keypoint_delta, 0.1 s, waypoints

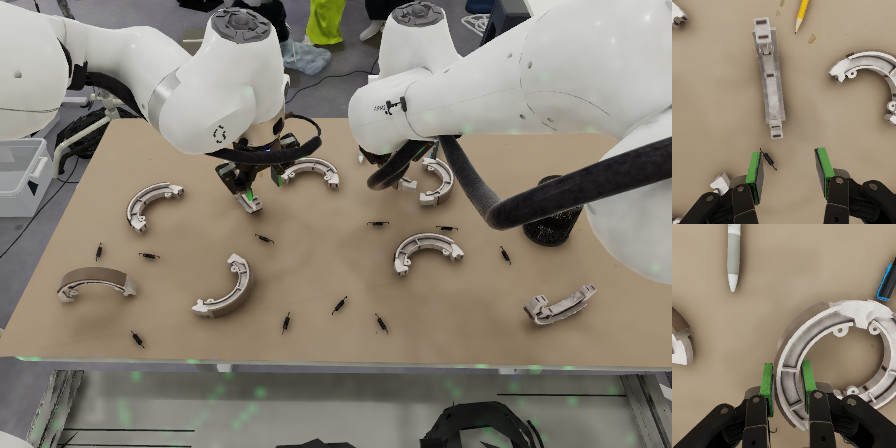R 93 654 707, -3 98 19, 100 1 9, 21. L -142 610 619, -8 97 22, 84 -5 54, 47. Camera 705, -2 75 66, 100 2 0

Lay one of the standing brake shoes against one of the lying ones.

R501500501521499502478499499 L496509505486502503481495494
